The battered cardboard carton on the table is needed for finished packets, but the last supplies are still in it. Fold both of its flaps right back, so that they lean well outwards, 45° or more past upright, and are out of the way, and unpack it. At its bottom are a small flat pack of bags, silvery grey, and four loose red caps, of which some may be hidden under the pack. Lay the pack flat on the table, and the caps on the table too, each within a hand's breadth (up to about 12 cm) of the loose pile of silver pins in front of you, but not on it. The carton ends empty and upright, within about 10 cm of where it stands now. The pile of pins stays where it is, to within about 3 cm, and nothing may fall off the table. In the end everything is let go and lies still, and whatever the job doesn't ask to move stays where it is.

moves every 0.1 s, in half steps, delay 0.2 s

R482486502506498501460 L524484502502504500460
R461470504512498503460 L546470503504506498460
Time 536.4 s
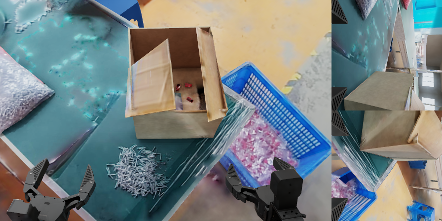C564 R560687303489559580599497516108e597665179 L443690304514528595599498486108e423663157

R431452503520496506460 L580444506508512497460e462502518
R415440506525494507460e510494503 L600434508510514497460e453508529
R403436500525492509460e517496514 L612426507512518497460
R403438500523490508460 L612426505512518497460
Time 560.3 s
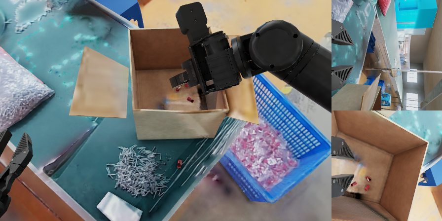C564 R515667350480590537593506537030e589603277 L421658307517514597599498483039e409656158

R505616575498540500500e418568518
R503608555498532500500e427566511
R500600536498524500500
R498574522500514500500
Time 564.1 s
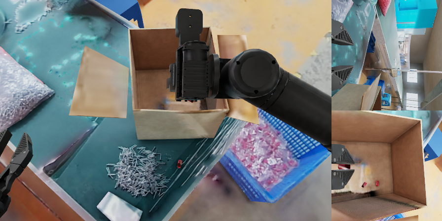C564 R512663341490591541599509505010e590615276 L421658307517514597599498483040e409656158

R499504373502486500491e555486469
R505562386498488496491
R506594402496490496491
R507622410492492495491
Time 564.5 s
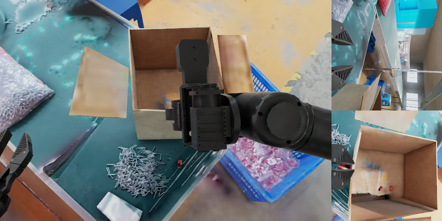C564 R511656320485590542599510513010e600612271 L421658307517514597599498483040e409656158

R506626418492494497491e518540478
R507632426492496497491e514540477
R513634433492496495491
R510634443492496495491
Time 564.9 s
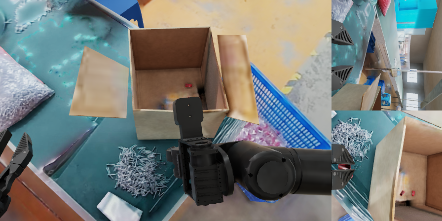C564 R512680302485591540598508519010e605622266 L421658307517514597599498483040e409656158

R511630455494498497491
R509606473
R506584482
R503554494
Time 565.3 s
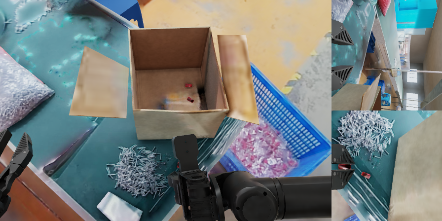C564 R514702294486592538598506521010e606631262 L421658307517514597599498483040e409656158

R501538494
R498518500
R498506500
hold
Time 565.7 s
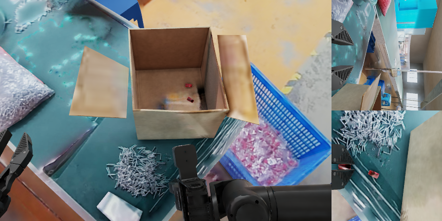C564 R515715292487592536598506521010e605636260 L421658307517514597599498483040e409656158

hold
R498498502500500500514
R498498502500500500513
R500470502500500500511
R502444502500500500505
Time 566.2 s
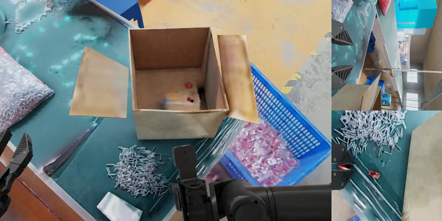C564 R515715291487592536598506520011e605636260 L421658307517514597599498483040e409656158

R498406522504502500500
R498388536
R494370556508504501508
R496366564508506499508
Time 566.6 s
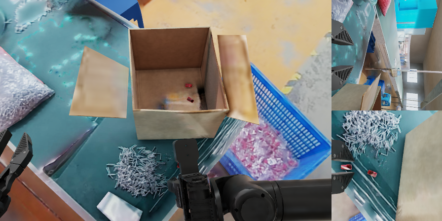C564 R515703292488593535598506520021e606631262 L421658307517514597599498483040e409656158

R493364570510506499512
R495364574510508499508
R496370580510510499509e481416528
R495374586510510499506e475412526
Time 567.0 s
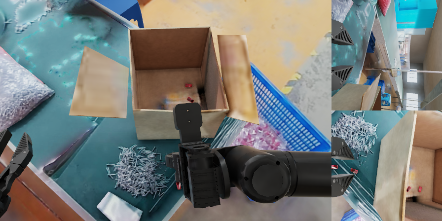C564 R515678303490592538599504515031e604619267 L421658307517514597599498483040e409656158

R501400607510514497500
R504424623509518495500
R507484627503520492500
R507528627501518492500e439478528
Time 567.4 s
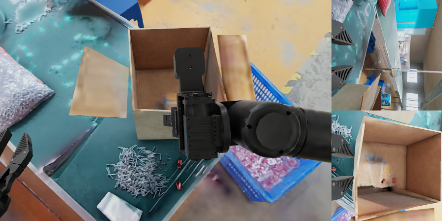C564 R515657321495590543600502507037e598606272 L421658307517514597599498483040e409656158

R513570616499516492500e441492526
R519578612501516490500
R520592600499514492500
R519600594499514492500
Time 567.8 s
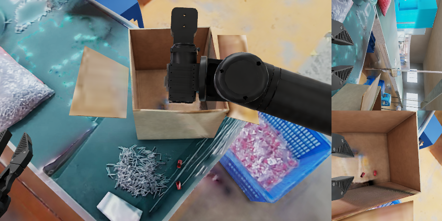C564 R516664346505589545600497495037e586603278 L421658307517514597599498483040e409656158

R523608587499512494500
R522612579499510494500
R530606561499510494500
R526596545500508496500
